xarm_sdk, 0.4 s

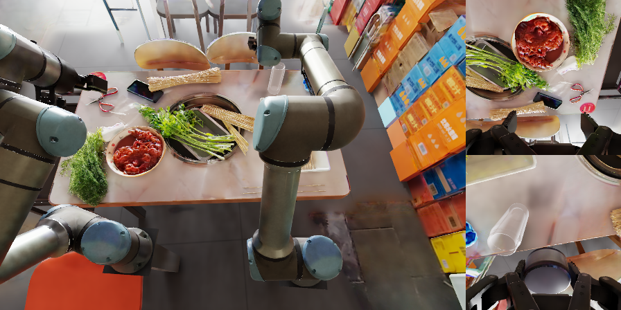R 806 -139 210, 42 -6 -90, 14 99 0, 61. L 376 377 412, 46 3 -89, -4 100 1, 88. Camera -82 -47 958, 46 1 -89, 6 -100 2
right.set_servo_cartesian([806.2, -138.8, 209.9, 179.8, 25.3, 172.1])
right.set_gripper_position(594)
left.set_servo_cartesian([375.6, 377.0, 412.1, 179.2, 27.7, -178.3])
left.set_gripper_position(850)

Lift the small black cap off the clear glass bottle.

right.set_servo_cartesian([816.7, -83.7, 136.5, 179.8, 25.1, 172.1])
right.set_gripper_position(385)
